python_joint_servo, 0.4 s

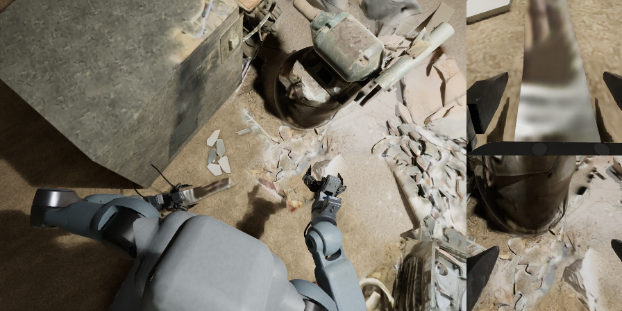R joints -86 38 19 137 59 -31 38, 420 -213 373, 81 12 -57, 15 -99 0, 101. L joints 90 -33 20 -82 -22 -27 -4, 147 223 28, 52 -56 -65, -73 -68 0, 86. Camera 115 6 1428, 20 9 -98, 42 -91 0
right.servo_j([-1.500, 0.662, 0.335, 2.396, 1.031, -0.543, 0.662])
right.gripper.move(0.101)
left.servo_j([1.576, -0.584, 0.349, -1.439, -0.377, -0.475, -0.065])
left.gripper.move(0.086)

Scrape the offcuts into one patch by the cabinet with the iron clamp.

left.servo_j([1.546, -0.627, 0.353, -1.372, -0.373, -0.503, -0.036])
left.gripper.move(0.080)
